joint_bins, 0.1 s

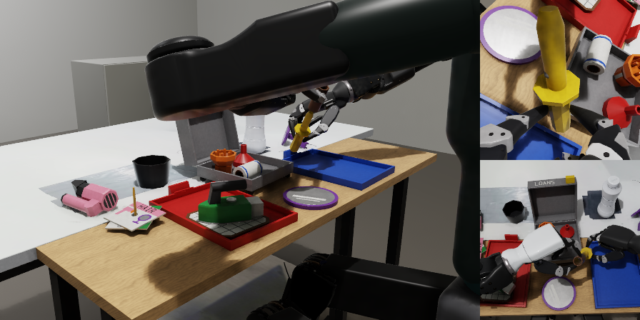R joints -68 -50 90 1 16 -5 -5, 444 -68 92, -6 67 -74, 83 44 34, 19, tips 20 73 204, 16 114 201, 3 69 135, -20 76 137, -43 84 138. L joints -65 46 -78 -24 -8 9 22, 363 -28 215, -18 -87 -46, 69 -44 57, 21, tips 7 89 184, 10 133 180, 20 97 133, 42 104 129, 65 111 125. Camera -164 746 349, 67 -68 -29, -72 -70 0

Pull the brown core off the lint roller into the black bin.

128 128 128 128 128 128 128 0 128 128 128 128 128 128 128 128 128 128 128 128 128 128 128 126 132 131 129 118 129 125 0 128 128 128 128 128 128 128 128 128 128 128 128 128 128 128
